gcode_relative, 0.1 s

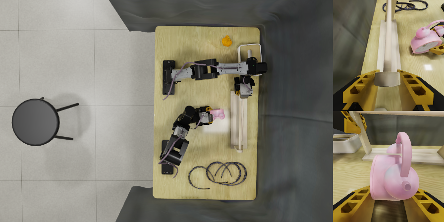R 244 24 42, 90 17 -40, 17 -98 -4, 47. L 404 143 107, 2 -75 -67, -100 -2 -1, 33. Camera 28 108 2028, -2 -3 -100, 100 1 -2

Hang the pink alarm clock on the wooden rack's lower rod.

T1 G91 G1 X5.6 Y-10.7 Z4.9 A0.5 B0.4 C-0.7 S29.5
T2 G91 G1 X0.0 Y0.0 Z0.0 A0.0 B0.0 C0.0 S21.7
